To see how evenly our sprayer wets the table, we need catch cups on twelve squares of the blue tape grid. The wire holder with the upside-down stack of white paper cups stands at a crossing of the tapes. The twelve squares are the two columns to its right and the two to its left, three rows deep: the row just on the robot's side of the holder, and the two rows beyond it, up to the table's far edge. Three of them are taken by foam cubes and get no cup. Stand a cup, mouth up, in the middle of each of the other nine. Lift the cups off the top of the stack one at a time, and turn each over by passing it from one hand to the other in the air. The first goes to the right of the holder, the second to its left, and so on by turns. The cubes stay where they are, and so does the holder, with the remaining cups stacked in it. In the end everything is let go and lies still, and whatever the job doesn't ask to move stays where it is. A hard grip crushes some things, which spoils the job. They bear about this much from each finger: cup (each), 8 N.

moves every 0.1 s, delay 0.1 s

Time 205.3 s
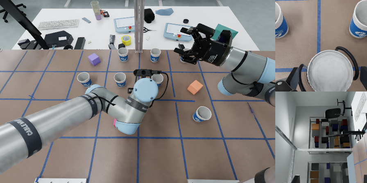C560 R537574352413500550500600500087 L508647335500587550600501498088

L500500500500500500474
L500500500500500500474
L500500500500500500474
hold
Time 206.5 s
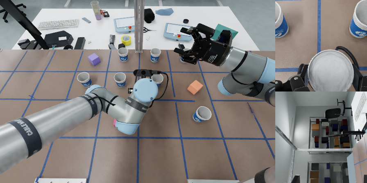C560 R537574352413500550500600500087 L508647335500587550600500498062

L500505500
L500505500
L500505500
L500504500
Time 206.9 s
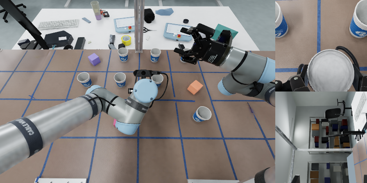C560 R537574352413500550500600500087 L508648335501587550600500498062

L500504500
L500503500
L500503500
L500503499
L500502499
L500502499
L500502499
L500502499
L500502499
L500502499
L500502499
L500502499
L500502500
L500503500
L500503500
L500503499
L500503499
L499502499
L499502499
L499502499
L499502499
L500502499
L500502499
L500502499
L500502499
L500502499
L500502499
L500487500
L500455499
L498422497
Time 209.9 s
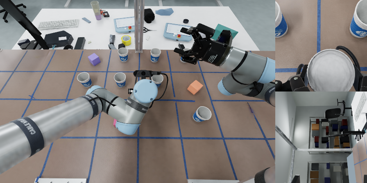C560 R537574352413500550500600500087 L508648335500587550600501498062

L498410496
L498427496
L498450496
L499471497
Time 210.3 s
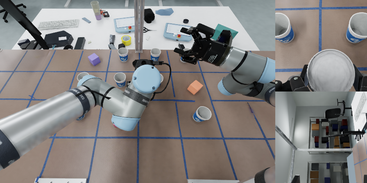C560 R537574352413500550500600500087 L508631335500587549600501498062

L500485498
L500491499
L501495499
L501496500
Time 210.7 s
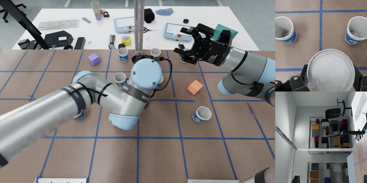C560 R537574352413500550500600500087 L507626334500587549600501499062

L501498500
hold
hold
hold
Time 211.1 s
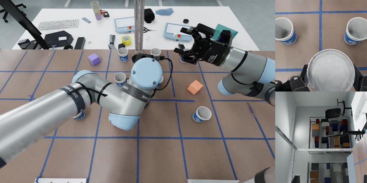C560 R537574352413500550500600500087 L508625334500587550600500498062

hold
L501501502501499498500
L506499509502497492500
L513496518503493484500
L520491530505490475500
L526484541506487465500
L531474551508485456500
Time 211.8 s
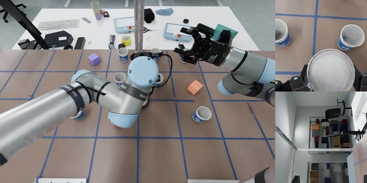C560 R537574352413500550500600500087 L512623339510584553599485504062

L534461558509485448500
L532449561509487442500
L528437559509490439500
L521427553509494437500
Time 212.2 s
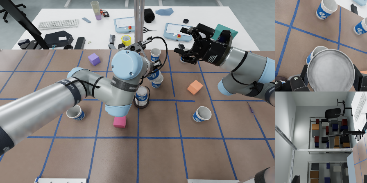C560 R537574352413500550500600500087 L519615351534572560585449513062

L513420542508498438500
L504418529508503441500
L496421515507508446500
L490428502507512453500
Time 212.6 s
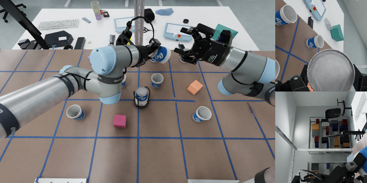C560 R537574352413500550500600500087 L524596362563542566547413511062

L485438490506515460500
L482451482505516468500
L482463478504516475500
L483475478503514482500
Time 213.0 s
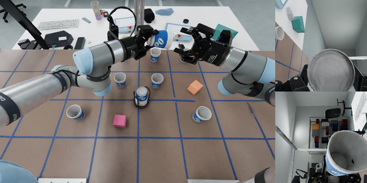C560 R537574352413500550500600500087 L521578360581510558511401502062

L487485483502511488500
L491492488501507492500
L494497494501504496500
L496500497
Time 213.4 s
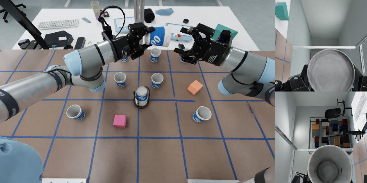C560 R537574352413500550500600500087 L518575357586501551501400500062

L498501499
L498502500
L499502501
L499502501
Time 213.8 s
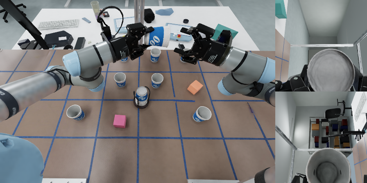C560 R537574352413500550500600500087 L518574356587500550500400500062

hold
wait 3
R486500509
R459500524
R444500531
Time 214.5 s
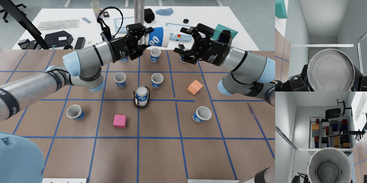C560 R537574353413500550500600500087 L517575356587500550500400500062

R450501527
R463501519
R478501511
R489501506
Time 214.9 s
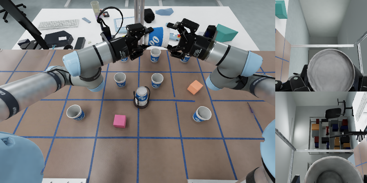C560 R525574359413500550500600500087 L517575356586500550500400500062

R495501503
R500501500
R503501499
R505501498
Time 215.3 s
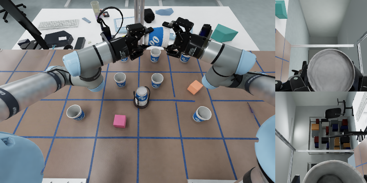C560 R522574361413500550500600500087 L517575356587500550500400500062

R505500498
R504500498
R503499498
R501499499
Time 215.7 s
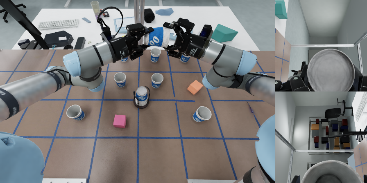C560 R523575360413500550500600500087 L517575356587500550500400500062

R500498499
hold
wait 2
R499500500500500500492
R499500501500500500492
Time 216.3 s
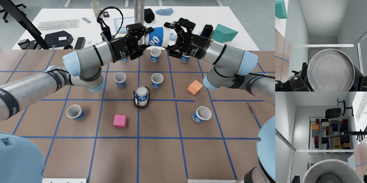C560 R524574360413500550500600500087 L517575356587500550500400500062

R499500501500500500492
hold
hold
hold
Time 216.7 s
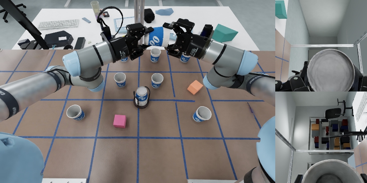C560 R523574360413500550500600500080 L517575356587500550500400500062

hold
L500501500500500500526
L500501500500500500526
L500501500500500500526
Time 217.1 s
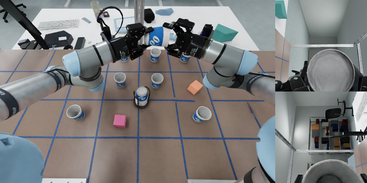C560 R523574360413500550500600500080 L517575356587500550500400500062

L500501500500500500526
L500501500500500500513
hold
hold
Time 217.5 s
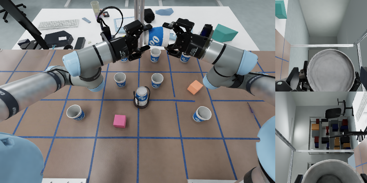C560 R523574360413500550500600500080 L517575356587500550500400500088

hold
L487500501
L456500501
L416499498
L384497490
L400496489
L399497482
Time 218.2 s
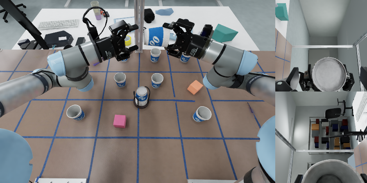C560 R523574360413500550500600500080 L501575356587500550500400500088

L419498482
L442498485
L463498490
L480498494
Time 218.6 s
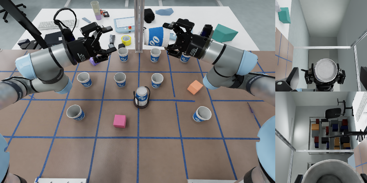C560 R523574360413500550500600500080 L480575353587500550500400500088

L490498497
L495498498
L497498499
L498498499
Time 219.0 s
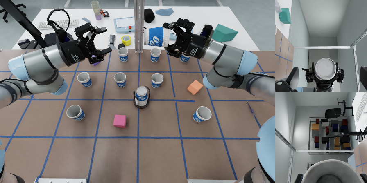C560 R523574360413500550500600500080 L477575352587500550500400500088

hold
hold
hold
hold
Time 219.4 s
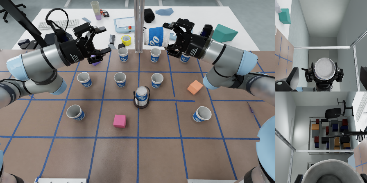C560 R523574360413500550500600500080 L477574352587500550500400500088

hold
R499499501500501500500
R496497503500503499500
R492495506500506497500
R487493509500509494500
R483494510500512490500
R481499510500515485500
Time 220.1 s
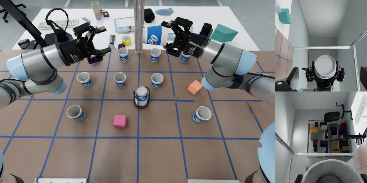C560 R522573362416502553502600500080 L477574352587500550500400500088

R480507507499517479500
R480518501499518473500
R483530491497517466500
R487543478496515459500
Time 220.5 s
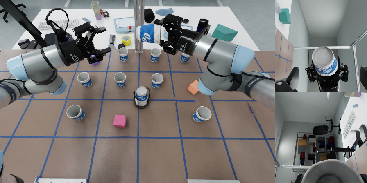C560 R517574364425515565517598498080 L477574352587500550500400500088

R494554463494511453500
R503564447493507447500
R512569432492501443500
R522571419491496440500
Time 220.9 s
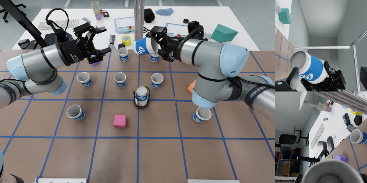C560 R515588356446547570556582488080 L477574352587500550500400500088

R531568410490491439500
R538563406489488440500
R543554407489485443500
R545545412489484448500
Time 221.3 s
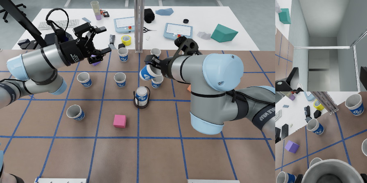C560 R520603338469571563586549486080 L477574352587500550500400500088

R544535422490484455500
R538526436491486463500
R529517453493489473500
R519510469495493483500
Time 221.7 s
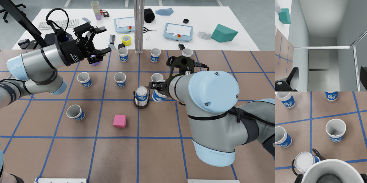C560 R530612319493584553599512495080 L477574352587500550500400500088

R511506482497495490500
R506503490499497495500
R503501495
R502501498
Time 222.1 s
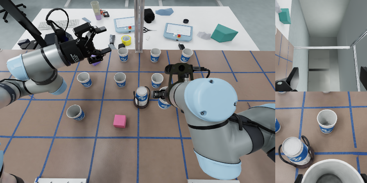C560 R533614313500587550600500500080 L477574352587500550500400500088

R501500499
hold
hold
R499506502
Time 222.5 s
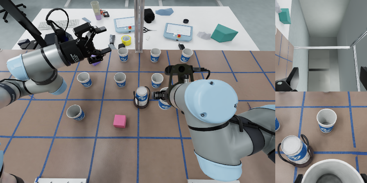C560 R534614312500587550600500501080 L477574352587500550500400500088

R497522506
R496546511
R495573514
R495595513
R497609508
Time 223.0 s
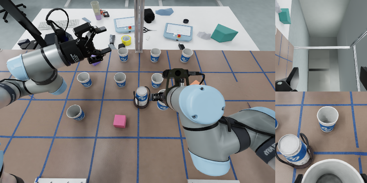C560 R533623314500586550600500501080 L477574352587500550500400500088

R500614500
R503608491
R505593486
R505570485
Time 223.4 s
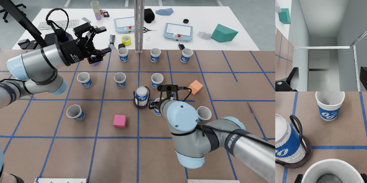C560 R532649316500586550600500501080 L477574352587500550500400500088

R504546489
R503527493
R502515496
R501508498
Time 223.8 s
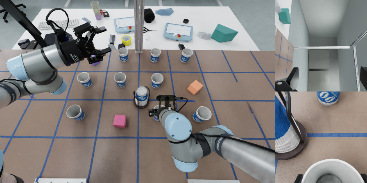C560 R533662313500586550600500501080 L477574352587500550500400500088

R500504499
R500502500
hold
hold
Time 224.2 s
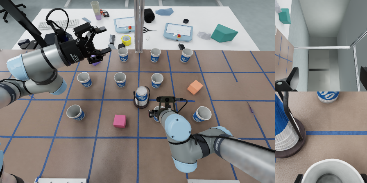C560 R534664312500586550600500501080 L477574352587500550500400500088

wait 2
R500499500500501500508
R500499501500501500508
R500499500500500500508
R500499500500500500508
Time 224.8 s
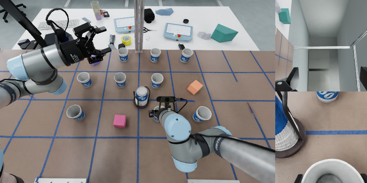C560 R534664312500587550600500500082 L477574352587500550500400500088

hold
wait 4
R499496500
R499484501
R499466501
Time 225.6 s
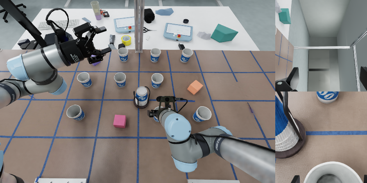C560 R534664312500587550600500500087 L477574352587500550500400500088

R500445499
R502428496
R504417490
R506414485
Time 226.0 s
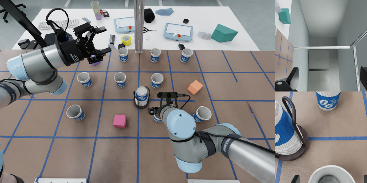C560 R534650312500587550600500500087 L477574352587500550500400500088

R507421482
R507437483
R505458487
R503475492
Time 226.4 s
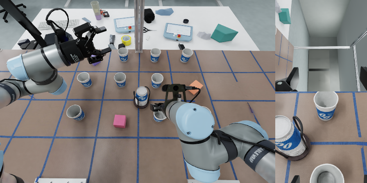C560 R535634309500587550600500500087 L477574352587500550500400500088

R502487495
R501494498
R501497499
hold
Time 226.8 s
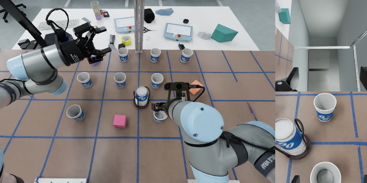C560 R535629307500587550600500500087 L477574352587500550500400500088

hold
hold
hold
hold
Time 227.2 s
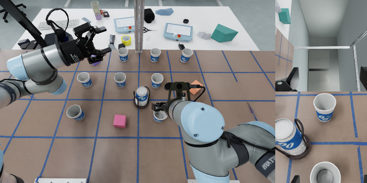C560 R535629307500587550600500500087 L477574352587500550500400500088

hold
hold
hold
hold
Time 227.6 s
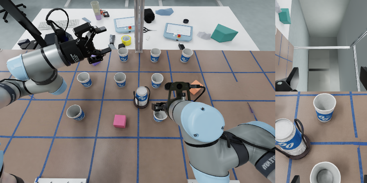C560 R535629307500587550600500500087 L477574352587500550500400500088

hold
hold
hold
hold
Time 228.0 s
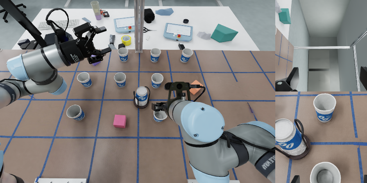C560 R535629307500587550600500500087 L477574352587500550500400500088

hold
hold
hold
hold
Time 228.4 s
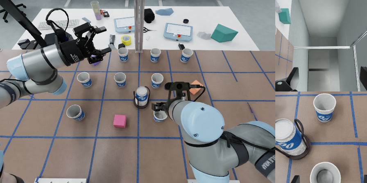C560 R535629307500587550600500500087 L477574352587500550500400500088

done
